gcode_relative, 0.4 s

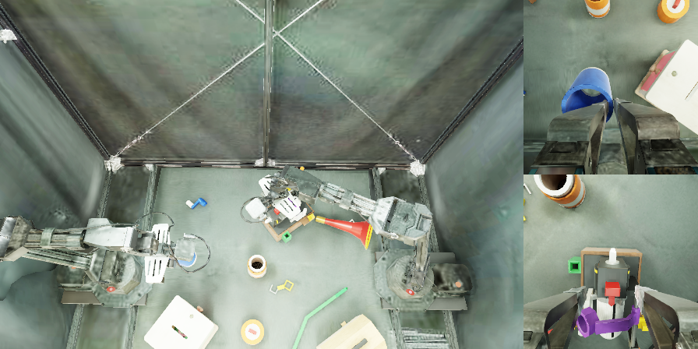R 185 -33 174, -7 11 -99, 78 63 2, 50. L 1 253 237, -1 -29 -96, -100 0 1, 4. Camera -229 12 1245, 45 0 -89, 2 -100 1

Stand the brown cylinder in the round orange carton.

T1 G91 G1 X2.0 Y-1.6 Z0.1 A0.3 B0.2 C-0.6 S50.8
T2 G91 G1 X0.0 Y0.0 Z0.0 A0.0 B0.0 C0.0 S0.0
